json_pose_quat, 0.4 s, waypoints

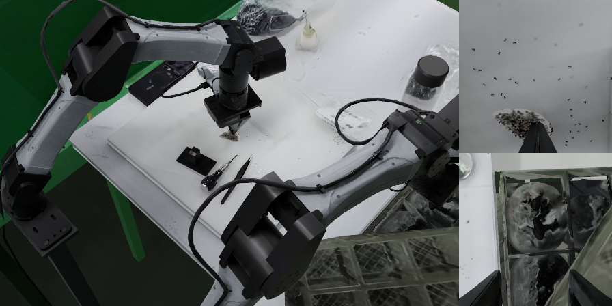R 508 -303 162, 48 -8 -87, -2 -100 8, 50. L 418 90 21, -2 0 -100, 97 -25 -2, 1. Camera -75 -420 960, 39 41 -82, 72 -69 0
{"right": {"position": [0.508, -0.303, 0.162], "rotation": [0.040, 0.968, 0.000, 0.249], "gripper": 0.050}, "left": {"position": [0.418, 0.090, 0.021], "rotation": [0.005, -0.791, -0.611, 0.009], "gripper": 0.001}}

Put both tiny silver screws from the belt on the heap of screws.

{"left": {"position": [0.418, 0.090, 0.022], "rotation": [0.004, -0.791, -0.612, 0.007], "gripper": 0.020}}
